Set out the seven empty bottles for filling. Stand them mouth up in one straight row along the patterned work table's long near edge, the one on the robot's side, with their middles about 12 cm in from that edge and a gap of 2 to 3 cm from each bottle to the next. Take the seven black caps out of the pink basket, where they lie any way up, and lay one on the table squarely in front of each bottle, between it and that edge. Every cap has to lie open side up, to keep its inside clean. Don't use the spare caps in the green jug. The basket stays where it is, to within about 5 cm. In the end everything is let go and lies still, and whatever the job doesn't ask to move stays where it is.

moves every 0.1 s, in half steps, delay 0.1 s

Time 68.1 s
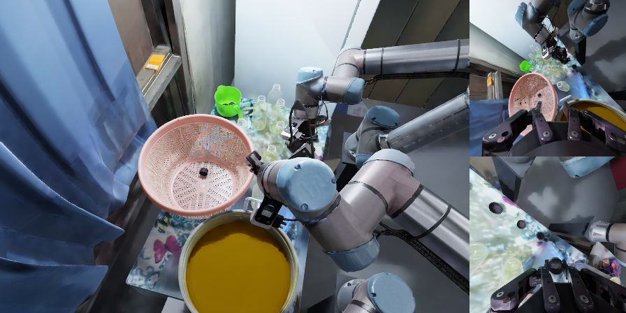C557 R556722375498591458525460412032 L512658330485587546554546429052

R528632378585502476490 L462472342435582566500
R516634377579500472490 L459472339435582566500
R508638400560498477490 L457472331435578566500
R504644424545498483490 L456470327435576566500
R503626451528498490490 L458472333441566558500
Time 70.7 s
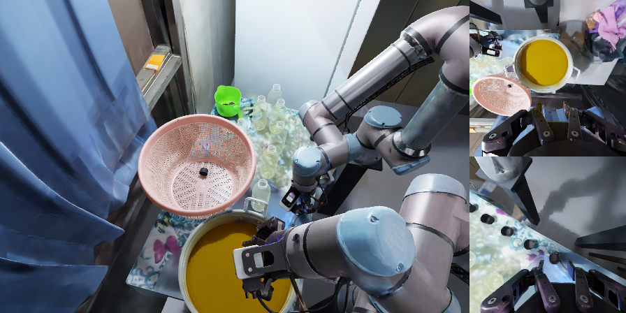C557 R558736355515599503524499403054 L501650283451586514472500404052

R437264559486452487500
R409284583486440485500
R385302601487434483500
R353338614491428482500
R329370622495424481500
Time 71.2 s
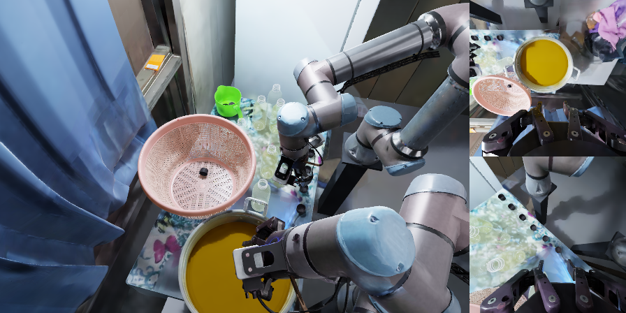C557 R544704366521598502549491413054 L501650283451586514472500404052

R303408621501420483500
R286440618506420486500
R271478603513420488500
R264510591521422492500
R264552563526426495500
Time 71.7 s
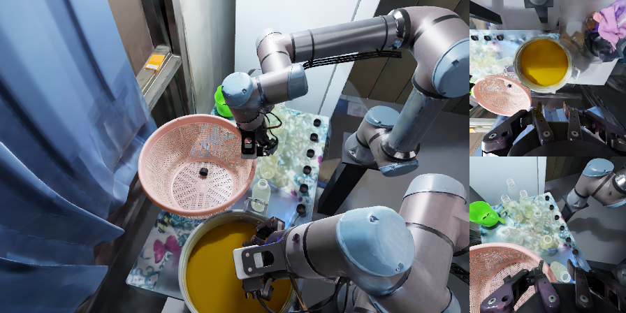C557 R514693382525596514579488440054 L501650283451586514472500404052

R268584540531430498500
R282622509532436504500
R296648484535440505500
R322672471531452506500
R340686463527460507500
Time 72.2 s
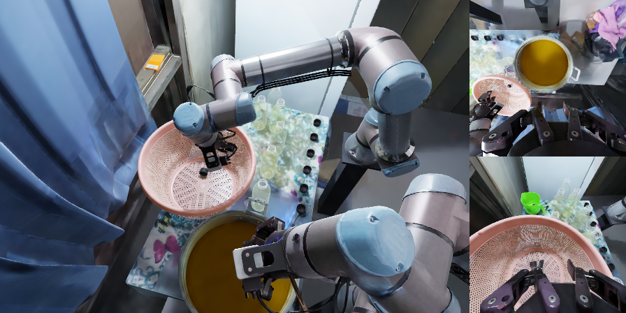C557 R481709386516591537595495469054 L501650283451586514472500404052

R383682481518474505500
R419674500512484505500
R452640515507490502500
R477612523502496501500
R491574521
